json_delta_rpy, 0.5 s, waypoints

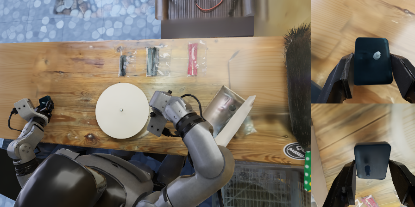R 251 -53 50, 0 0 -100, 9 100 0, 45. L 85 418 34, 52 55 -65, 73 -68 1, 47. Camera 221 -146 708, 5 22 -97, 39 -90 -19

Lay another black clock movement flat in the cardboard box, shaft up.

{"right": {"position": {"x": -1.8, "y": -8.8, "z": 29.4}, "rotation": {"roll": 0.2, "pitch": 0.6, "yaw": -6.5}, "grip": 0.38}, "left": {"position": {"x": -0.7, "y": 0.7, "z": 22.8}, "rotation": {"roll": 0.2, "pitch": 0.1, "yaw": 0.3}, "grip": 0.38}}
